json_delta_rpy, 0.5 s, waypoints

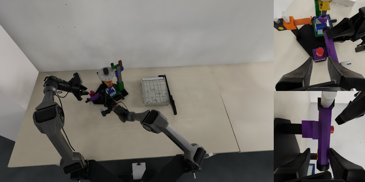R 435 203 57, 74 67 -1, 0 1 100, 37. L 432 292 115, 23 -56 -80, -92 -38 0, 30. Camera -130 5 992, 53 -3 -85, -6 -100 0

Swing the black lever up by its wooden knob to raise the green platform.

{"right": {"position": {"x": -1.6, "y": -0.8, "z": 13.0}, "rotation": {"roll": 0.7, "pitch": -0.2, "yaw": 0.0}, "grip": 0.44}}
